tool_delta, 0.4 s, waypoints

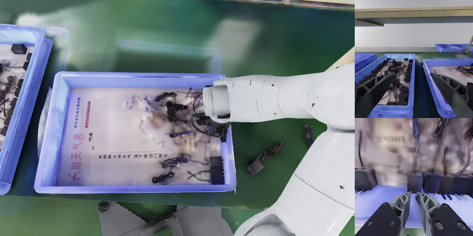R 199 815 270, 18 98 1, -5 0 100, 15. L -515 607 36, 1 25 97, 100 2 -1, 79. Camera 868, 5 93 35, 100 -5 0

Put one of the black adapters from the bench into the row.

R501501501500500500485
